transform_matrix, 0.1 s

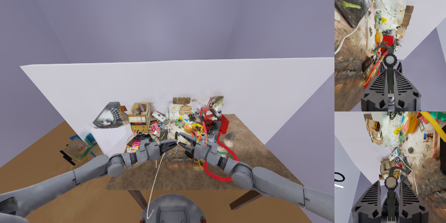R 454 -59 156, 67 73 -10, -17 2 -99, 72. L 423 -19 157, 41 -91 -8, 17 -2 99, 19. Base. Camera 54 26 663, 82 0 -58, -1 -100 -2
right matrix: 0.718 -0.170 0.675 0.454 -0.683 0.018 0.731 -0.059 -0.136 -0.985 -0.104 0.156; gripper: 0.072
left matrix: 0.897 0.168 0.408 0.423 0.417 -0.016 -0.909 -0.019 -0.146 0.986 -0.085 0.157; gripper: 0.019
base: 0.000 0.000 0.000

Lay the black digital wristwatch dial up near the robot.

right matrix: 0.716 -0.163 0.679 0.450 -0.686 0.017 0.727 -0.069 -0.129 -0.987 -0.100 0.161; gripper: 0.075
left matrix: 0.897 0.168 0.408 0.422 0.417 -0.014 -0.909 -0.019 -0.147 0.986 -0.083 0.157; gripper: 0.013
